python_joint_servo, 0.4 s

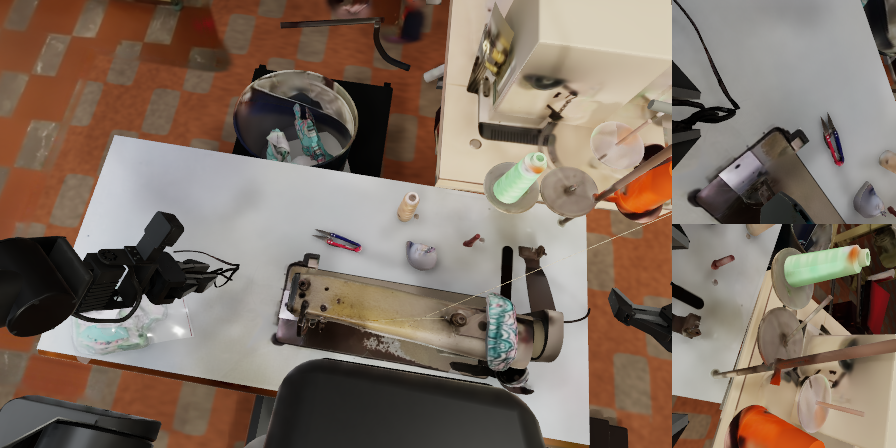R joints 23 -19 -41 -132 2 54 65, 353 -433 264, 74 32 -60, 38 -92 -2, 106. L joints 16 105 -39 -125 75 6 -6, 255 321 150, 27 -47 -84, -61 -76 22, 23. Camera 158 43 944, 29 5 -95, 17 -99 0
right.servo_j([0.394, -0.338, -0.718, -2.298, 0.040, 0.946, 1.134])
right.gripper.move(0.106)
left.servo_j([0.275, 1.832, -0.686, -2.183, 1.308, 0.102, -0.106])
left.gripper.move(0.023)

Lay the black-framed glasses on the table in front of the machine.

right.gripper.move(0.107)
left.servo_j([0.342, 1.809, -0.963, -2.164, 1.028, -0.314, -0.325])
left.gripper.move(0.012)
